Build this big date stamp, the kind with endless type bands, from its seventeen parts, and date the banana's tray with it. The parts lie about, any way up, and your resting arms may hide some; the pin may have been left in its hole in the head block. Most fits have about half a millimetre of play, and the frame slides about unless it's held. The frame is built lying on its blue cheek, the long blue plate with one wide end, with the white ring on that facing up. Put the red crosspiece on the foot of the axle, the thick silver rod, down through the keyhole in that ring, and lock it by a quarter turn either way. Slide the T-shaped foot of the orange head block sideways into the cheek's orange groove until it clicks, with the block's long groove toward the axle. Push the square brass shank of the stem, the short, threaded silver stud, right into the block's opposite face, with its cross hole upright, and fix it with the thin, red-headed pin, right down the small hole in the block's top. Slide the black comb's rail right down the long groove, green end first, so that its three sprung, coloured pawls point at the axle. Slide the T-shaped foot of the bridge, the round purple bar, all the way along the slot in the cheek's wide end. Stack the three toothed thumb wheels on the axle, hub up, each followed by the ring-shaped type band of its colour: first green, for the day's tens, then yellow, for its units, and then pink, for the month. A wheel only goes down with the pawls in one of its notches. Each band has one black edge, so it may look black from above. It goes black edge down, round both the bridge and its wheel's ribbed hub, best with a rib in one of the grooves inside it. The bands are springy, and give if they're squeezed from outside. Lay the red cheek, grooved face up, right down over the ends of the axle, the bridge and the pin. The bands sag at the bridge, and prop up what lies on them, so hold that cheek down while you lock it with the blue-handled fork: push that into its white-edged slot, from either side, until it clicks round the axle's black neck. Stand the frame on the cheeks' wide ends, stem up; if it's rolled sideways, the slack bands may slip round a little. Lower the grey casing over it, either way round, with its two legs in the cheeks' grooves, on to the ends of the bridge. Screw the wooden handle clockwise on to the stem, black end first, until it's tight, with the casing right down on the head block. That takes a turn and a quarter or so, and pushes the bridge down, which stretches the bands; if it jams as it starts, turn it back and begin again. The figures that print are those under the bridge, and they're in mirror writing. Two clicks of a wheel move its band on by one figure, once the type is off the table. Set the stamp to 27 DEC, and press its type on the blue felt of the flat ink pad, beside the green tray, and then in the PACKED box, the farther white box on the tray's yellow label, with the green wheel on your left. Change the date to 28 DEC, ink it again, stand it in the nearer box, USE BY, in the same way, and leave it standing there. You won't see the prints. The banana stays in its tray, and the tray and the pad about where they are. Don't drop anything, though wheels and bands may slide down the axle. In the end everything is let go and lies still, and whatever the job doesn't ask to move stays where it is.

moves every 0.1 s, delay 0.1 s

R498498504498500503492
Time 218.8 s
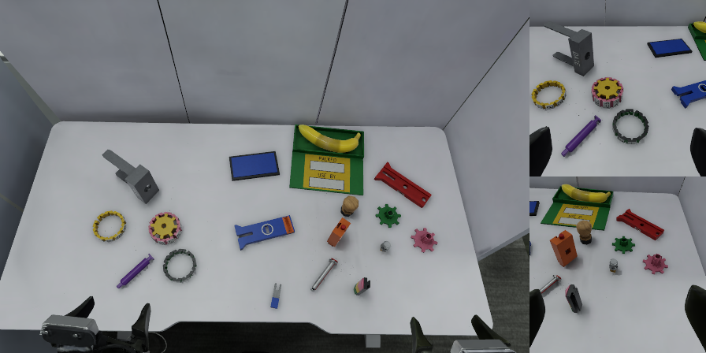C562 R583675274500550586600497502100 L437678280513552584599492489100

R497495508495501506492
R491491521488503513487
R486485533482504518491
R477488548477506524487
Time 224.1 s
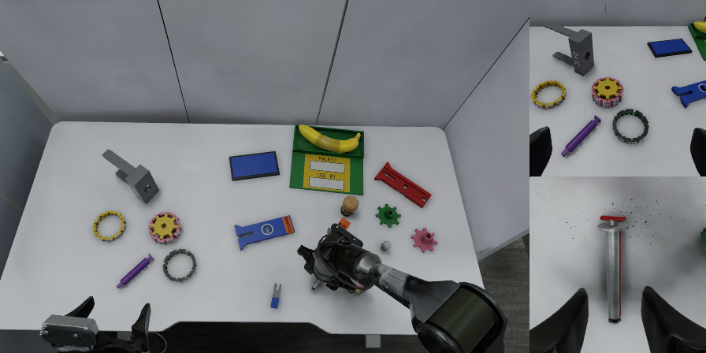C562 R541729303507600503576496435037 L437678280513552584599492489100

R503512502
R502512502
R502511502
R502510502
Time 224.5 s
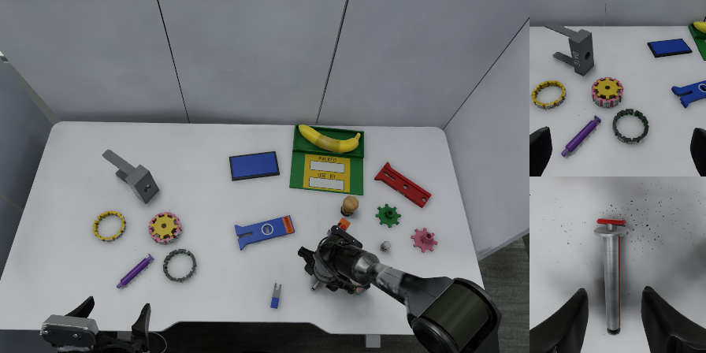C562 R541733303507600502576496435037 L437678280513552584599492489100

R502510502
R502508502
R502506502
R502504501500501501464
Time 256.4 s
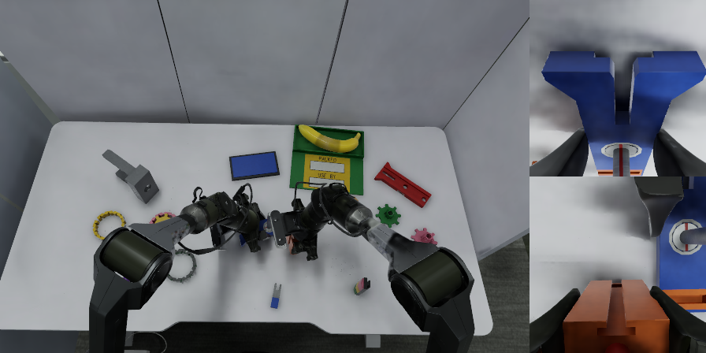C562 R521727324475597493481502598046 L507734335547587512475500597046

R502497503 L493517489495500503490
R502497505 L493517490496501503490
R501497505 L493517490496501503490
R499498505 L493517490496500503490
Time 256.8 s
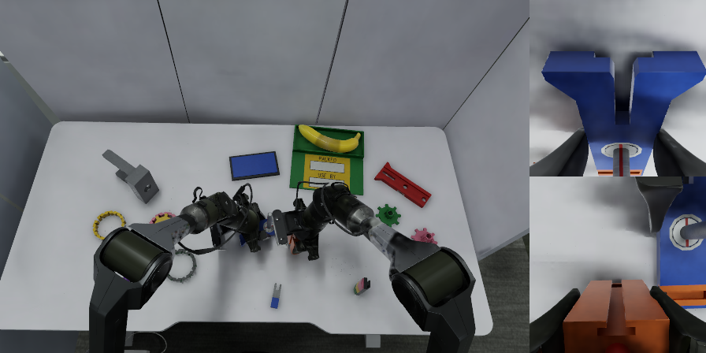C562 R521726325475597493481502598046 L507734335547587512475500597046

R499499504 L493517490496500503490
R499499502 L493517490496500503490
L493517489495500503490
L493517489495500503490
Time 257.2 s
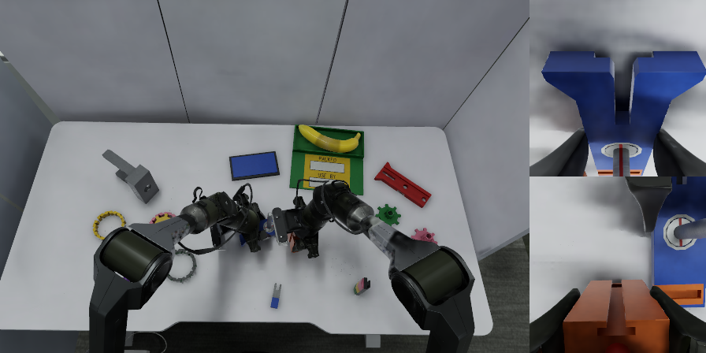C562 R521726325475597494481502598046 L507734335547587512475500597046

L493517489495500503490
L493517490496501503490
L493517490496501503490
L493517490496501503490
L493517490495500503490
R501501503 L493517490495500503490
R502501506 L492517490495500503490
R502501506 L492517490496501503490
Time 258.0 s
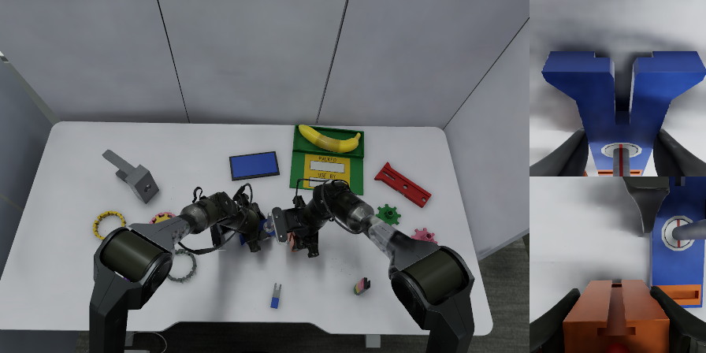C562 R521726326475597494481501598046 L507734335548587512475500597046

R501501506 L492517490496501503490
R500500506 L492517490496500503490
R499501505 L492517490496500503490
R500502503 L492517490496500503490
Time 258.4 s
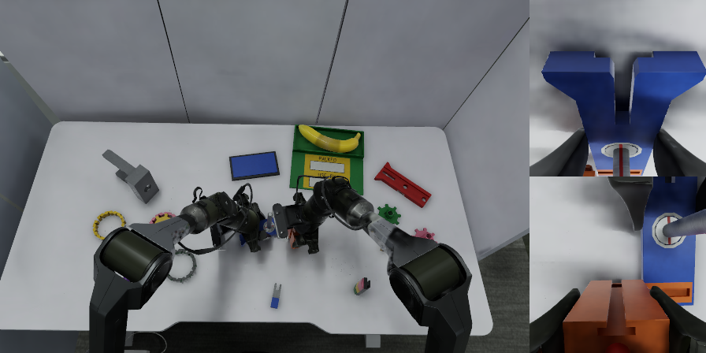C562 R521726328474596494481501598046 L507734335548587512475500597046

R500503501 L493517489495500503490
R501502500 L493517489495500503490
L493517489495500503490
L492517490496501503490
